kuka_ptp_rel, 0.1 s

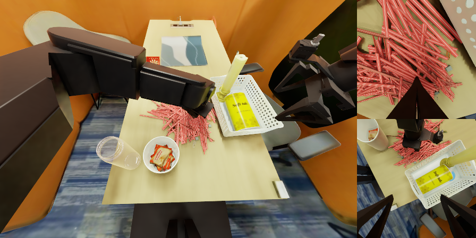R joints -70 77 65 -129 -92 15 75, 400 -245 220, 15 34 -93, 91 -42 -1, 99. L joints 76 -5 -104 99 93 58 -65, 477 -57 32, 3 -2 -100, -61 -79 0, 0. Torso joints 120. Base. Camera 221 24 444, 51 -2 -86, -2 -100 1

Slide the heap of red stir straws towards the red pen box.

R: GRIP(100.0)
L: PTP_REL {A1 -0.02, A2 -0.17, A3 0.09, A4 -0.24, A5 0.01, A6 -0.02, A7 0.12}
